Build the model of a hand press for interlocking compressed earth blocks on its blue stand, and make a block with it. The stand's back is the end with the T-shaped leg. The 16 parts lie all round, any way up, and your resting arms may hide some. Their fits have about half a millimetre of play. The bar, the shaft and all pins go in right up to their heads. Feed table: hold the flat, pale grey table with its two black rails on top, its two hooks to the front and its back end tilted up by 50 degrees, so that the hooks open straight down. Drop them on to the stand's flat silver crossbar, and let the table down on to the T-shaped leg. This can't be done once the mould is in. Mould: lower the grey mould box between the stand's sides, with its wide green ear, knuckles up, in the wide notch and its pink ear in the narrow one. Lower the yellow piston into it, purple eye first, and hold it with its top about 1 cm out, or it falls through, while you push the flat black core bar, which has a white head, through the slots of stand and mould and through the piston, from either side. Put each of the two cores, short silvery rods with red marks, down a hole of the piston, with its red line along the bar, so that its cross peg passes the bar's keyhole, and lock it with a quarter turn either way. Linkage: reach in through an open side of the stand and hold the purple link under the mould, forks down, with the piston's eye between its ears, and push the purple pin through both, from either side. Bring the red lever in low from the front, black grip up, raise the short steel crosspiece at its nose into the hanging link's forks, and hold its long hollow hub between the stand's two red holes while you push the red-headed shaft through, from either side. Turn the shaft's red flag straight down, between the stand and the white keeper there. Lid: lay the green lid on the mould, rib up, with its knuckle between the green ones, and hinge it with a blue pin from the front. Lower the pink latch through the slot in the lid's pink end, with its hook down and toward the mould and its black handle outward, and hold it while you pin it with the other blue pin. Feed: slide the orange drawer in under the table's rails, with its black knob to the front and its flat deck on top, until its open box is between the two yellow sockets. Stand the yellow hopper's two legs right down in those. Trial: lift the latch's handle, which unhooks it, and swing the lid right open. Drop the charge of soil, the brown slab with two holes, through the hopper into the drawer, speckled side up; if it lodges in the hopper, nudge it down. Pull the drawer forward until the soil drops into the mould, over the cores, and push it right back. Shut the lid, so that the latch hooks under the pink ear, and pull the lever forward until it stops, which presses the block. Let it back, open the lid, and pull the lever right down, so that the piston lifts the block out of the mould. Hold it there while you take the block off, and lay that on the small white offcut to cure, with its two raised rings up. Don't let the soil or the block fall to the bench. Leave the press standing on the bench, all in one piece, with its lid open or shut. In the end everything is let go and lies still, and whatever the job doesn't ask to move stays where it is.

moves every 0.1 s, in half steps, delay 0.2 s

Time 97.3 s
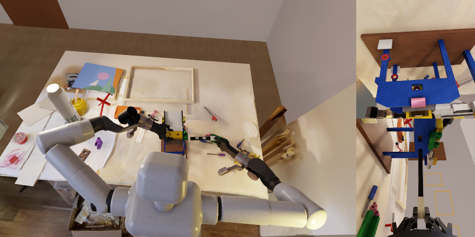C556 R556760394427500568500400501012e623711289 L499749393573568503497498600042e388686345

L500506500
hold
hold
hold
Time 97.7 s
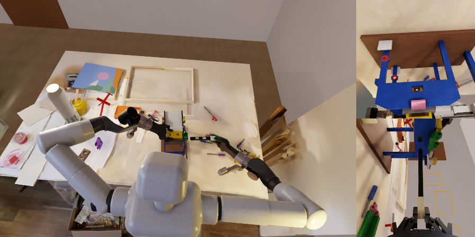C556 R556760394427500568500400501012e623711289 L499749393573568503497498600042e388686345

R494500499
R490500499
R482500498
R478500498498498500490
R482498500
R486496501
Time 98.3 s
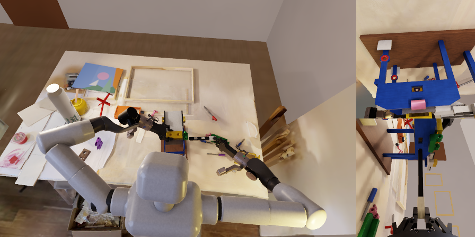C556 R554760394427501568500400501012e623712289 L499749393573568503497498600042e388686345

R486496501
R484496499
R486496499
R488496501
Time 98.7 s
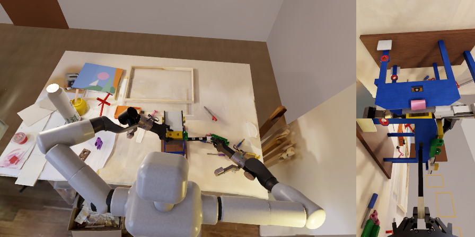C556 R551760394426501567500400502012e623712290 L499749393573568503497498600042e388686345

R488498501
R492496501
R496496500
R498496502
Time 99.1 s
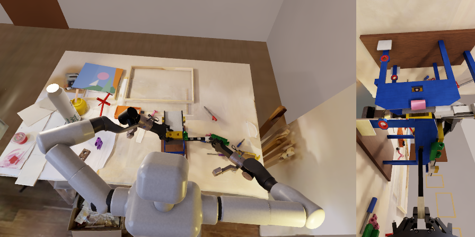C556 R549760394426501567500400502012e623713290 L499749393573568503497498600042e388686345

hold
R500496502
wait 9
R498500500
R496500500
R492500499
R488500499
R484500499
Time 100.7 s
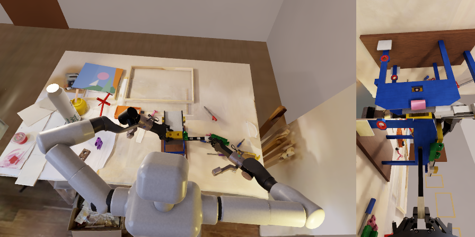C556 R548760394426501567500400501012e623713290 L499749393573568503497498600042e388686345

R488500499
R488500499
R488500499
R486500499
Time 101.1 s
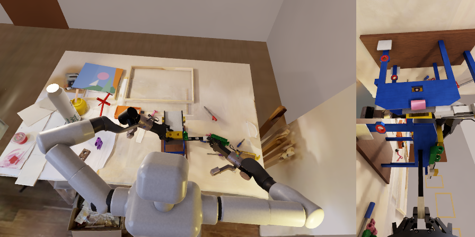C556 R546760394426501567500400501012e623714290 L499749393573568503497498600042e388686345

R486500499
R484500497
R486500497
R486500497
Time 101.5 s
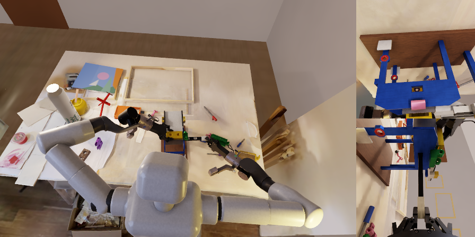C556 R544760394426501567500400501012e623715291 L499749393573568503497498600042e388686345

R484500497
R484500497
R484500497
R484500497
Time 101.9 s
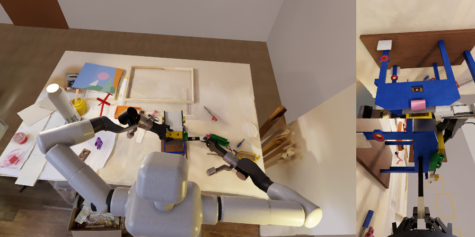C556 R541759394426501568500400501012e623716291 L499749393573568503497498600042e388686345

R484500497
R484500497
R484500497
R484500497
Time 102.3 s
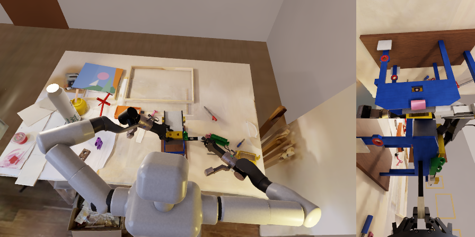C556 R539760393426501568500400502012e623717292 L499749393573568503497498600042e388686345

R484500497
R484500497
R484500497
R484500497
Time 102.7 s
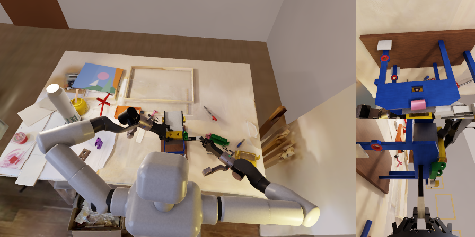C556 R536760393426501568500400502012e623718292 L499749393573568503497498600042e388686345

R484500497
R486500497
R484500497
R484500497
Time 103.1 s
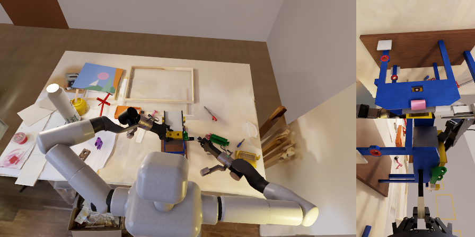C556 R534760393426501568500400502012e623720293 L499749393573568503497498600042e388686345

R484500497
R484500497
R484500497
R484500497
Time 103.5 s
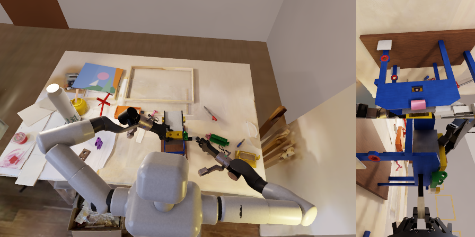C556 R531760393426501568500400502012e623721293 L499749393573568503497498600042e388686345

R484500497
R484500497
R486500497
R486500497
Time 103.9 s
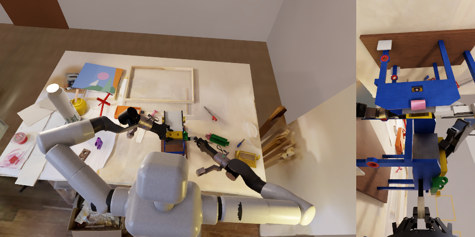C556 R528759393426501568500400501012e623723294 L499749393573568503497498600042e388686345

R484500497
R484500497
R484500497
R484500497
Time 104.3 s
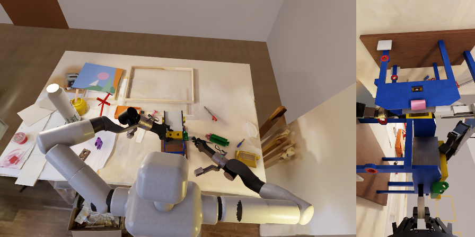C556 R526759393426501568500400501012e622725295 L499749393573568503497498600042e388686345

R484500497
R484500497
R484500497
R484500497
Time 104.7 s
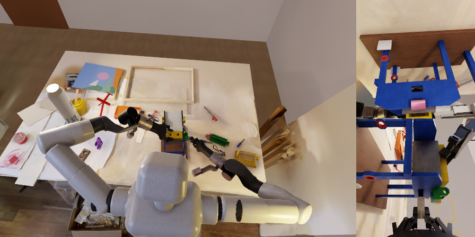C556 R523759393426501568500400501012e622726295 L499749393573568503497498600042e388686345

R500500500
R500500500
hold
hold
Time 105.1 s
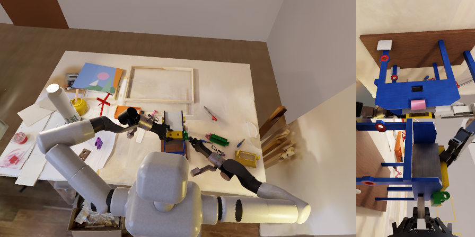C556 R522759393426501567500400501012e622728296 L499749393573568503497498600042e388686345

hold
hold
R496500498
R492500499
R490500499
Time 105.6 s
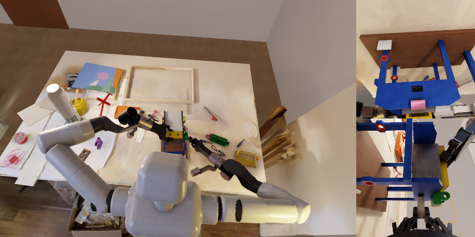C556 R522759393426501567500400501012e622728296 L499749393573568503497498600042e388686345

R490500497
R494500499
R496500498
R500500500
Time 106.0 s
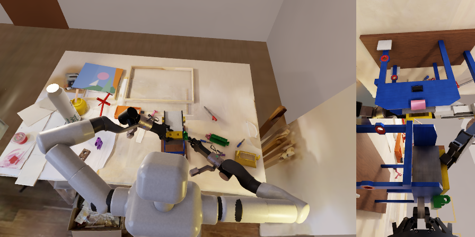C556 R520759393426501568500400501012e622729296 L499749393573568503497498600042e388686345

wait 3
R500500500500500500514 L500502500500500500514
R500500500500500500509 L500502500500500500506
R500500500500500500507
hold
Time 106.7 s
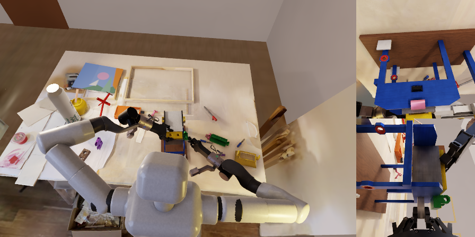C556 R520759393426501567500400501016e622729296 L499749393573568504497497600047e388686345

hold
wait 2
R502500496 L496500498
R505500493 L492496499
R511502489 L486490499
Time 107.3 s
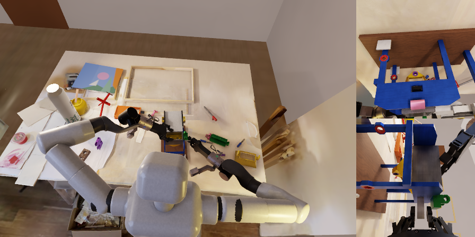C556 R520759393426501567500400501020e622728296 L499749393573568504498497600048e388686345

R515504485 L482486502
R515506485 L484482501
R513506487 L486484501
R513506487 L488484501
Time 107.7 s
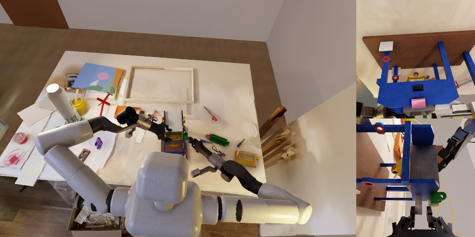C556 R522759391426500568500400500020e622726295 L497748393573568503498498600048e387686344

R511506487 L488484501
R511506487 L488484501
R509504489 L488486501
R509506491 L490488501
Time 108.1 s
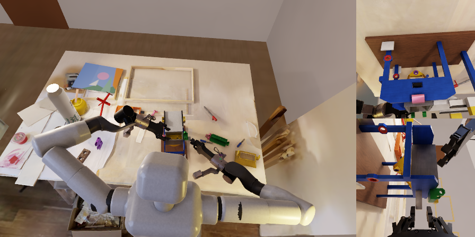C556 R525759389426500568500400500020e623722293 L495746392573568503498498600048e385686342

R507504491 L492490501
R507504491 L492490501
R507504491 L492490501
R507506491 L492490501
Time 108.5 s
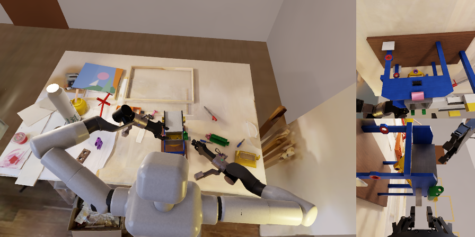C556 R526759388426500568500400500020e623720293 L493745392573568503498498600048e384686341

R505506491 L492490503
R505506491 L494490503
R505504491 L494490503
R505504493 L492490503
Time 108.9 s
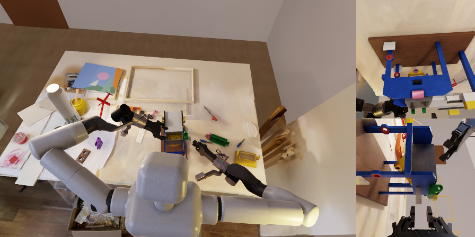C556 R528759386426500568500400500020e623718292 L492744392573568503498498600048e384686340

R505504493 L492490503
R505504491 L492490503
R505506491 L492488503
R505506491 L492488503
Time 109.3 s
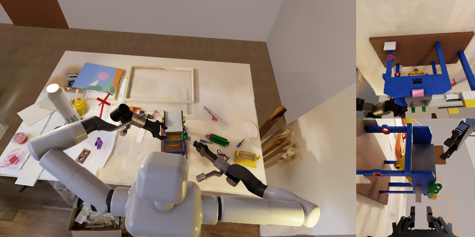C556 R529759386426500568500400500020e623717291 L491743392573568503498498600048e383686339

R505504493 L492490505
R504504496 L494492505
R500504496 L496494504
R500504498 L498494504
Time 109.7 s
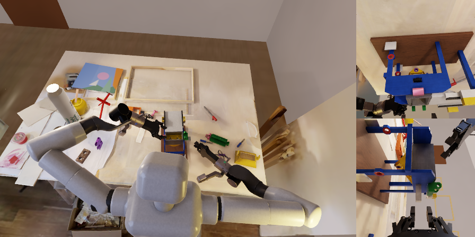C556 R529759385426500568500400501020e623715291 L490742392573568503498498600048e383686338

R500504498 L498494504
R500504498 L498496502
R500504498 L498496502
R500504498 L498496502
R500504498 L498496502
L498496502
L498496502
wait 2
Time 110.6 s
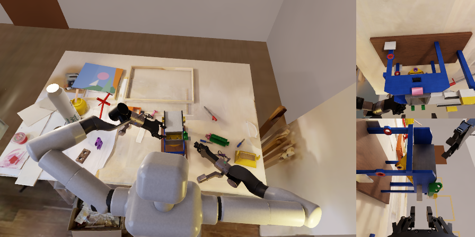C556 R529759384426501568500400501020e623715291 L490741392573568503498498600048e383686338

hold
R508500497496500502511
R516500495490502505511
R533502487483504508508
R544502478475504512500
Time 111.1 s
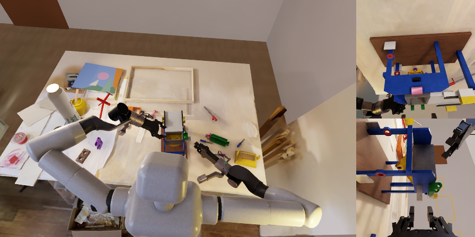C556 R530759384426501568501400503026e623714290 L490741393573568503498498600048e382686338

R554506475469504513500
R558506473467504515500
R560508472467506515500
R562510474465506515500
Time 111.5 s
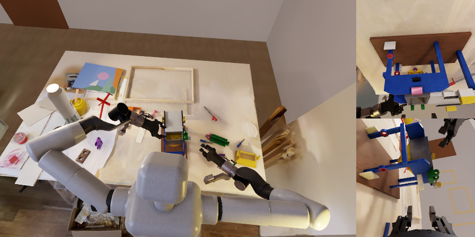C556 R537760380427506569510402519031e623704287 L490741393573568503498498600048e382686338

R564512474465506515500
R564514474467506513500
R564518474467504513500
R564518474465504515500
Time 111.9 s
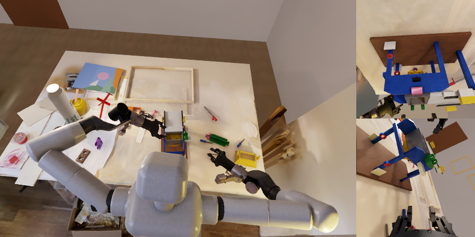C556 R550761374428515568524414544031e619691284 L490741393573568503498498600048e382686338

R564520474465506515500
R564522472467506513500
R564526472467506513500e492484505
R564530472465506515500e497490508
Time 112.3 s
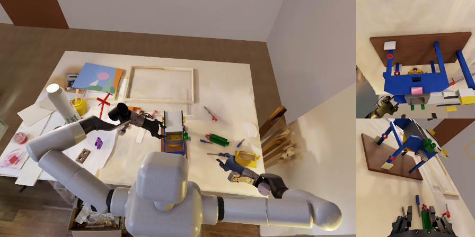C556 R562764369428522566535430563031e616683284 L490741393573568503498498600048e382686338

R562528474467506515500
R562530472465504515500
R562534470465504515500
R561540468465504513500e507514515
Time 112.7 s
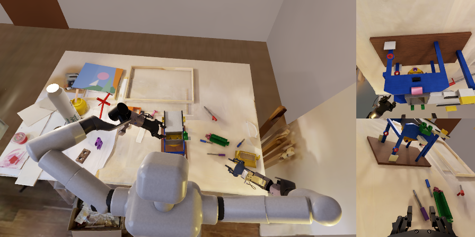C556 R574770363427529562545453575031e615681287 L490741393573568503498498600048e382686338

R558538471467504513500e512524497
R550528479473504514500
R541522484481502510500
R531520485483502508500
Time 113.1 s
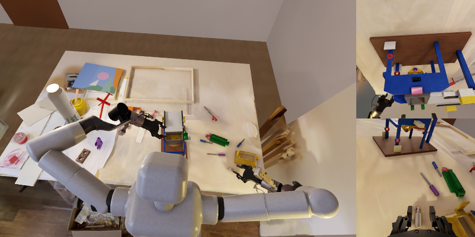C556 R585776357425535556552477583031e616683292 L490741393573568503498498600048e382686338

R525516490484502505500e508522477
R521514492488502505500e509524465
R518504502496504504500
R516504501496502502500
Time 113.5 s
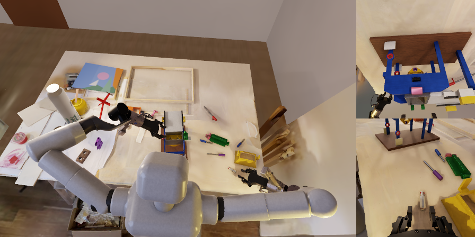C556 R591781353424538552553492584031e618686292 L490741393573568503498498600048e382686338

R514504499494502503500
R514504501494502503500e504518478
R512506499494502503500e506520473
R512502503498502504500
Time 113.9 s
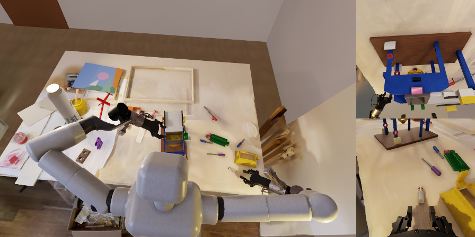C556 R594782352423539551554497584031e619689290 L490741393573568503498498600048e382686338

R510500503
R506500503
R502498504
R502498504
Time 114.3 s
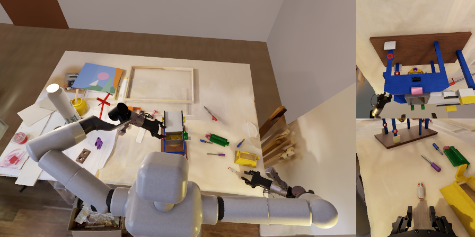C556 R596783352423539551555500584031e620691287 L490741393573568503498498600048e382686338

R500498504
R500498504
R502498504
hold
hold
R500498504
R500498504
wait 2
R495500507
R489504509
R477510516500498500500
R470514521
R466514521
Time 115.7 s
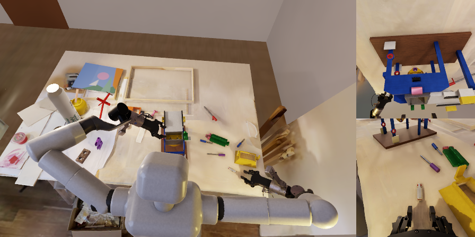C556 R594784353423539551555499583031e620692287 L490741393573568503498498600048e382686338

R466514519500500498500e503516492
R469512517500500498491e503514490
R476506518502500502491
R485504511500500502488
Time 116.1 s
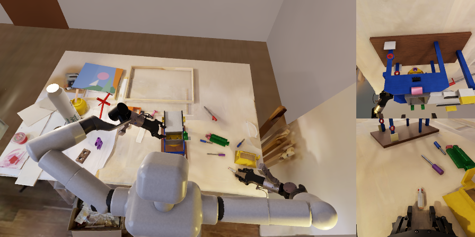C556 R588787357423540550555499584029e620694286 L490741393573568503498498600048e382686338

R489504507500500500493
R494500505
hold
R500500500500498500483
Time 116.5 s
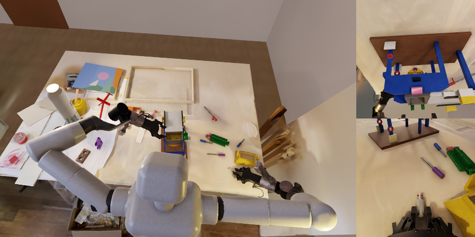C556 R586788359423540551555499584017e621696286 L490741393573568503498498600048e382686338

R500500500500498500483
R500500502500500500489
R500500502500500500489
R500500502500500500489
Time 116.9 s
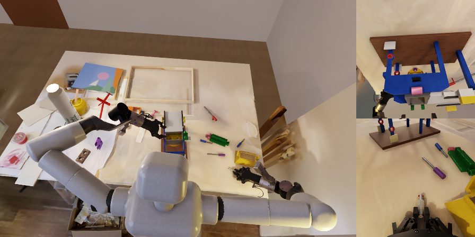C556 R585788359423540550554500584011e621696286 L490741393573568503498498600048e382686338

R500496500
R502492500
R502476500
R500464502
R500442502
R500426502
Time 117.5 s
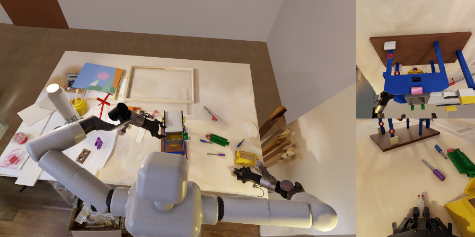C556 R585787359423540550554500584011e620695286 L490741393573568503498498600048e382686338

R502412502
R500406500e468446457
R500412500e468456453
R502416504
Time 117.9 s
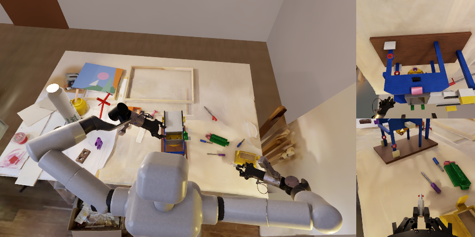C556 R585771359423540550554501584011e616683282 L490741393573568503498498600048e382686338

R502442502
R500462502
R498482500e496504478
R500492500e500508482
